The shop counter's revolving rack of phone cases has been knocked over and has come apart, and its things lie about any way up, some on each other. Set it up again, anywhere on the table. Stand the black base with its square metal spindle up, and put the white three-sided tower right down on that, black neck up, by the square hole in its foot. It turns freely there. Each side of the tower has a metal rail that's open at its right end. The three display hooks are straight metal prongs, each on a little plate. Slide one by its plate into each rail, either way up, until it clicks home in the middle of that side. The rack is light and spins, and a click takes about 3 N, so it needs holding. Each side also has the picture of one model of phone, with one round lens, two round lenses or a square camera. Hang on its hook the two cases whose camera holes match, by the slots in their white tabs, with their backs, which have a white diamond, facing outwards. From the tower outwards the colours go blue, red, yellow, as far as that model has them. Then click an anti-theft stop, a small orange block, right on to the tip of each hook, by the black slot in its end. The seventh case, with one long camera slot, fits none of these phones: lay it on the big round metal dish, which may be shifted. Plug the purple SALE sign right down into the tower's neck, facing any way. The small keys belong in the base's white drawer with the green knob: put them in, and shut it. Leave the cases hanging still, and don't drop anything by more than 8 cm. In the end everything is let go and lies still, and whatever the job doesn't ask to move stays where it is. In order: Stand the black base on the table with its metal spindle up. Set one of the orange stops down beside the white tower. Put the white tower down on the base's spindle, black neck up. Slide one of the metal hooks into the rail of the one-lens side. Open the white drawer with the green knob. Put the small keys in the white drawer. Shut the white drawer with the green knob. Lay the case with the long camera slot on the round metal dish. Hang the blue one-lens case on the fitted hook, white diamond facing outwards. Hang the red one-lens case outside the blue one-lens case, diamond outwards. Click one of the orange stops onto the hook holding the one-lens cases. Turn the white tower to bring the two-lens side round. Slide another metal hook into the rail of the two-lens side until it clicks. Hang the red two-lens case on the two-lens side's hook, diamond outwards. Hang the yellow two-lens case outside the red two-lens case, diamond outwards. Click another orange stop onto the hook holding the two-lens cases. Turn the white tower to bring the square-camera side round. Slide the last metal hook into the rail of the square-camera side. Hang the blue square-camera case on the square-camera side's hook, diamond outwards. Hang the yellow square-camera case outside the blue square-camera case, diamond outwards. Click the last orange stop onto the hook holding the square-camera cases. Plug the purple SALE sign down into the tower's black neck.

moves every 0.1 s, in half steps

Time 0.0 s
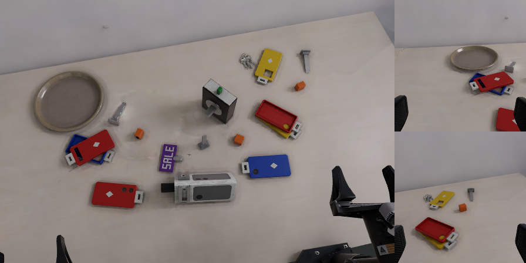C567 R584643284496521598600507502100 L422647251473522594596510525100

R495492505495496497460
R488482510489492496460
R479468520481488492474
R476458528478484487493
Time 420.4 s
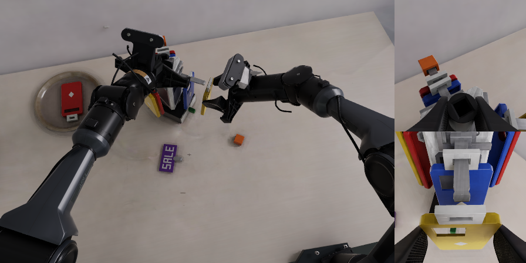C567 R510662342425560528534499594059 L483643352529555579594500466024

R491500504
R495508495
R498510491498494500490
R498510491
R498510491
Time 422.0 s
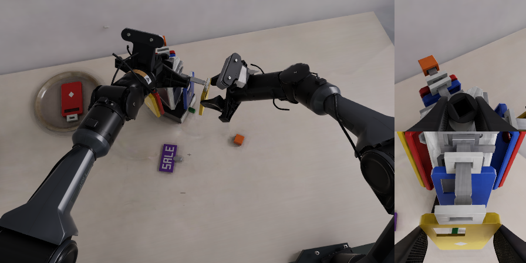C567 R509663341425561525531500595059 L483643352529555579594500466024

R494498507
R490500508
R488500508
R492500509
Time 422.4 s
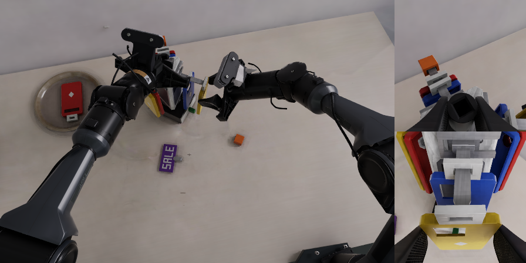C567 R508663342425561525531500595059 L483643352529555579594500466024

R496500507
R499502506
R499500506
R499500504
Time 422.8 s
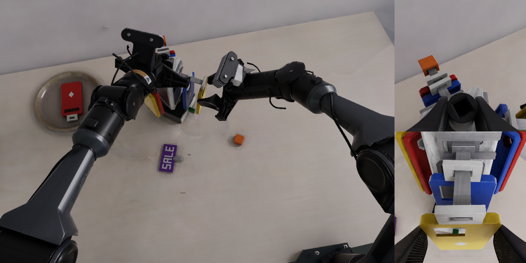C567 R507663342425561525531500595059 L483643352529555579594500466024

R501502504
R501500504
hold
hold
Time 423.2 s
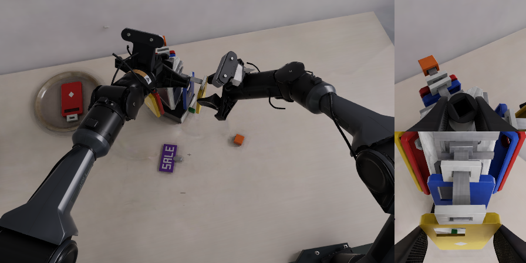C567 R507663342425561526532500595059 L483643352529555579594500466024

hold
hold
R491500504
R482500507
R478498506
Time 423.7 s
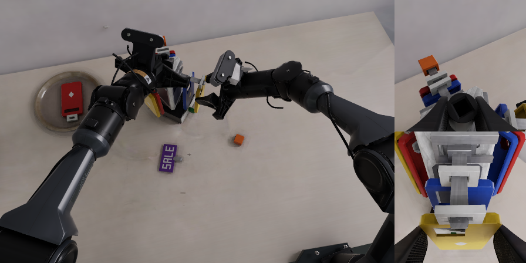C567 R506663343425561526533500594059 L483643352529555579594500466024

R485500503
R489500504
R489500506
R484500507
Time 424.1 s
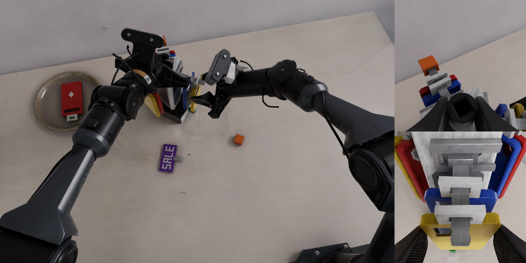C567 R503663344425561526533500594059 L483643352529555579594500466024

R483500505
R487500503
R495500503
hold
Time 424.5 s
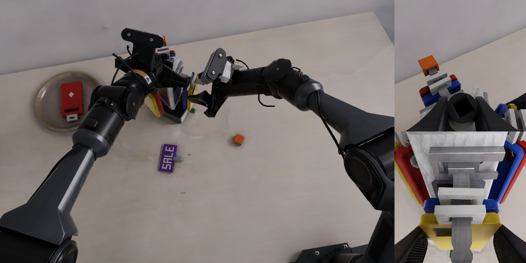C567 R501663344425561526533500594059 L483643352529555579594500466024

hold
hold
R500500500500500500518
R500500500500500500518
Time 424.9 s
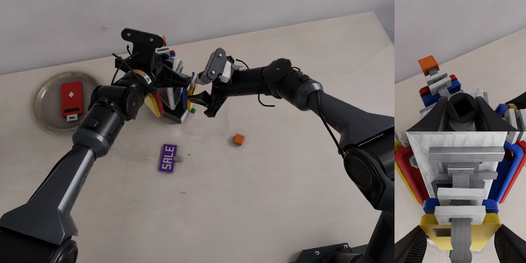C567 R501663345425561526533499594068 L483643352529555579594500466024

R500500500500500500515
hold
hold
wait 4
R506488499
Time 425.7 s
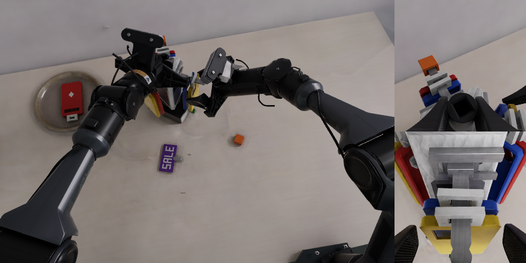C567 R501663345425561526533500594076 L483643352529555579594500466024

R513478499
R513468497
R513456495
R513452495502500502500
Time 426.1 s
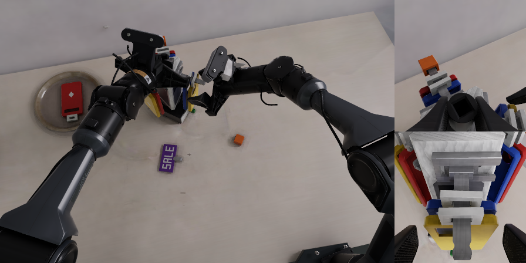C567 R502660344426562526533500594076 L483643352529555579594500466024

R515452495
R511464494
R509476496
R507484497
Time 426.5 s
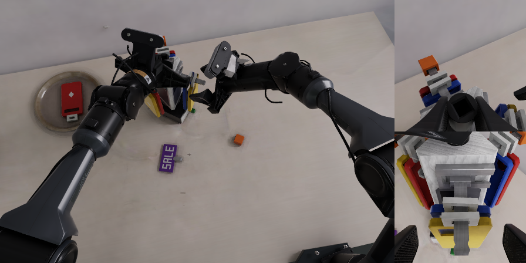C567 R503656344426561527534499594076 L483643352529555579594500466024

R505486497
R505486497
R505486497
R504488499
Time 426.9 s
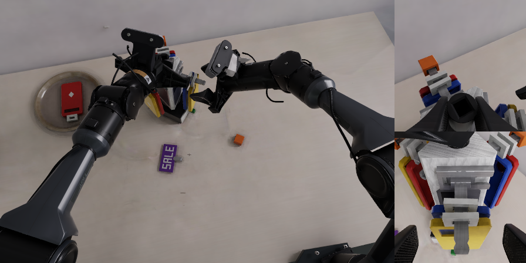C567 R504655344425561527533499594076 L483643352529555579594500466024

R502494498
hold
hold
hold
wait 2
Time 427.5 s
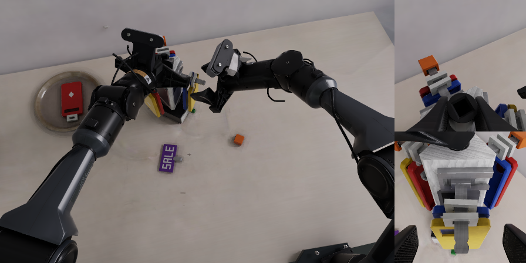C567 R504655344425561527533499594076 L483643352529555579594500466024

R500500500500500500460
R500500500500500500460
R500500500498500500460
R500500500498500500460
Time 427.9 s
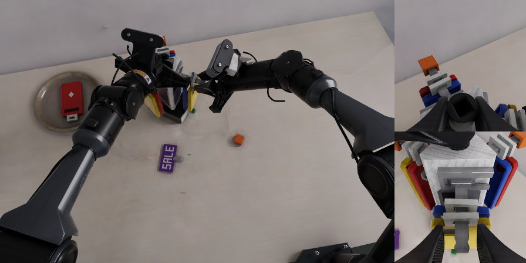C567 R504655343425561526533500594029 L483643352529555579594500466024

R500500500500500500471
R500500500500500500489
R498500500500500500489
R498500500500500500489
R497500495
R494502489
R492502488
R494502491
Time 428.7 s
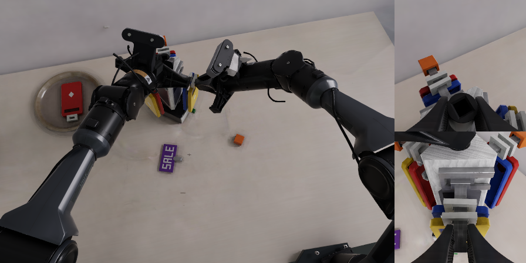C567 R504655343425561526533500594011 L484643352529555579594500466024

R497502493
R497502495
R498502498
hold
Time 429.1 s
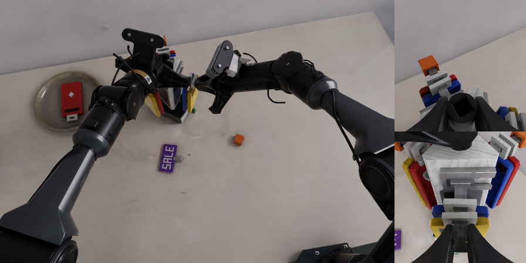C567 R504655343425561527534500594011 L484643352529555579594500466024

hold
hold
R498502498500500502518
R498500498500500502518
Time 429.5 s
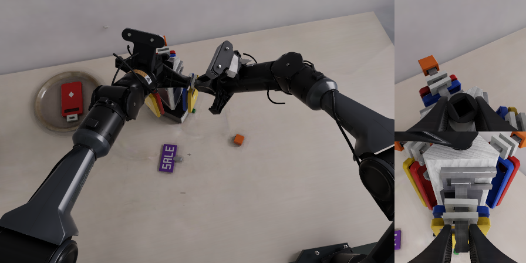C567 R504655342425561527534500594021 L484643352529555579594500466024

R498500498500500500513
hold
hold
hold
R514492501
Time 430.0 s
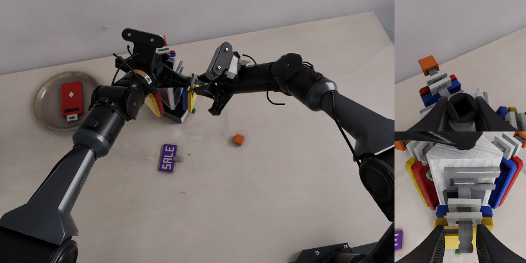C567 R504655342425561527533500594028 L484643352529555579594500466024

R525484499
R535476491
R546474487
R551466480495502497500
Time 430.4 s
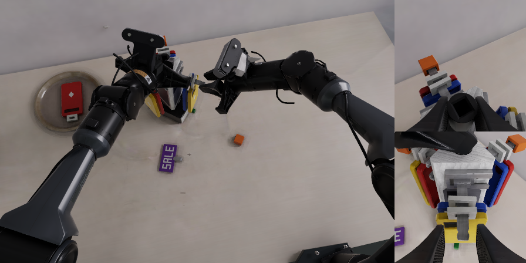C567 R508650341425560528534499594028 L484643352529555579594500466024

R554458475493502496500
R539452467485508495500
R524450462477514493500
R510462461471524492500
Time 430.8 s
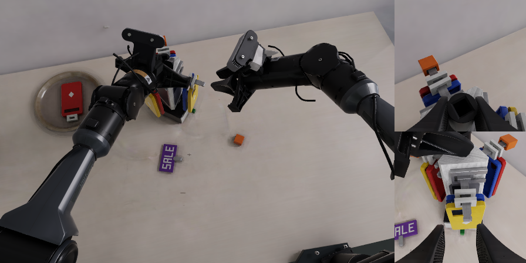C567 R514641336428564528540505592028 L484643352529555579594500466024

R503470466468530489500
R498482471468534489500
R499492475470536488500
R500502482472538488500
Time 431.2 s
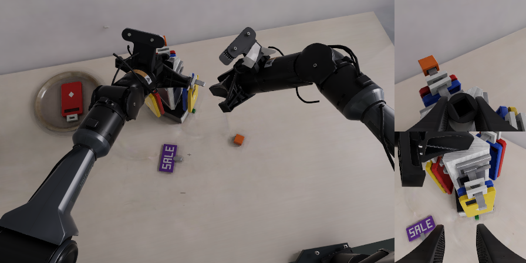C567 R514638330438573528556517581028 L484643352529555579594500466024

R501506484473540490500
R502510488475542491500
R504514491477544491500
R506520493480546490500
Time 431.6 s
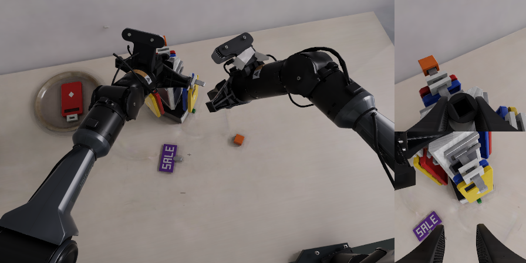C567 R513640327449581530574524563028 L484643352529555579594500466024

R508526493480546490500
R509530496484546490500
R511534496486546489500
R511544496486546489500
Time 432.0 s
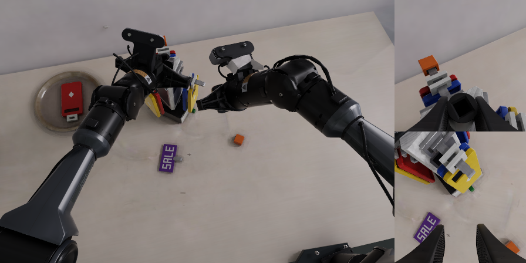C567 R514643324461586534589525539028 L484643352529555579594500466024

R513554495486548487500
R516566493487548485500
R518572492489550485500
R525578489491550484500
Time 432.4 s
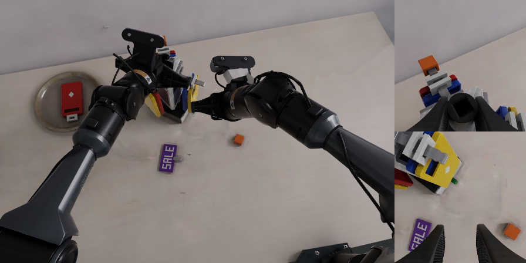C567 R515651322476590537597521512028 L484643352529555579594500466024

R527580487493548482500
R531586486498548481500
R534590485500548482500
R539592481502546480500
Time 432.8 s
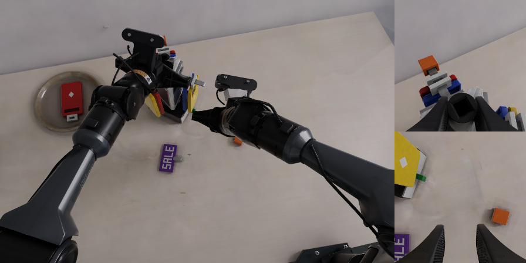C567 R519663318494592540598512486028 L484643352529555579594500466024

R539586481504540480500
R536570485504532482500
R533558487505524485500
R531550488505516485500
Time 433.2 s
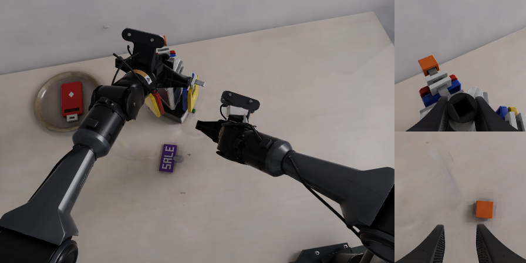C567 R523673315508590542595506469028 L484643352529555579594500466024

R529544490505512487500
R524538493504510489500
R520532494502508490500
R515530495502506490500
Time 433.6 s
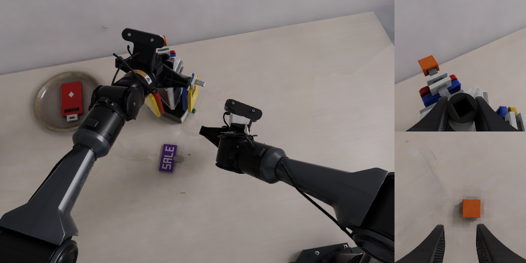C567 R526677313514589543593504463028 L484643352529555579594500466024

R515528495502506490500
R517528495502506490500
R519526496502506490500
R519524496500504490500
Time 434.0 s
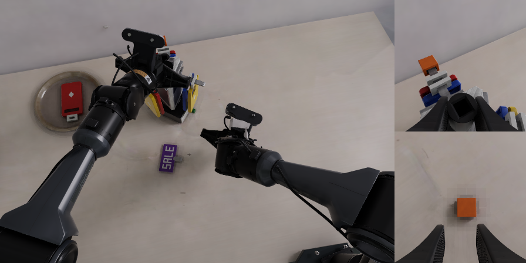C567 R527679312516588544592503460028 L484643352529555579594500466024

R515520497500502492500
R513516499500500492500
R511514498500500492500
R510514500500500492500
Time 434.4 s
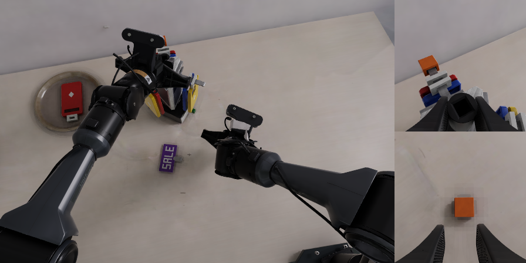C567 R528680312517588544591502460028 L484643352529555579594500466024

R510514500499500494500
R510512500499500494500
R510510500499500494500
R506506499
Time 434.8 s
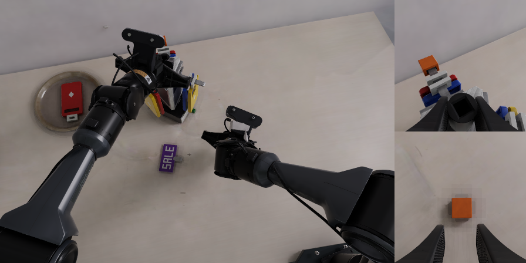C567 R528681312519588544592500460028 L484643352529555579594500466024

R506502499
hold
hold
hold
hold
